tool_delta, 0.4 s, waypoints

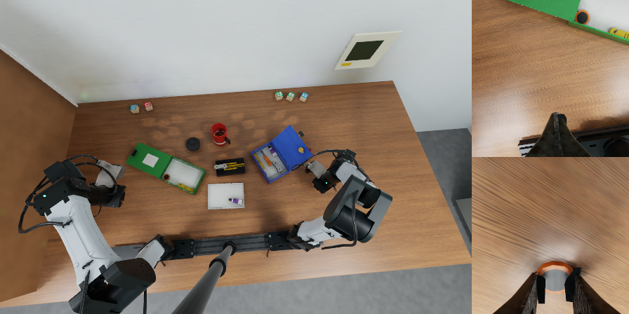R 366 883 189, 0 100 0, 82 0 57, 29. L -399 682 115, 3 98 20, 99 0 -12, 0. Camera 896, -1 94 34, 100 1 0

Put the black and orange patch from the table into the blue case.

R502505490500500500496 L500500500
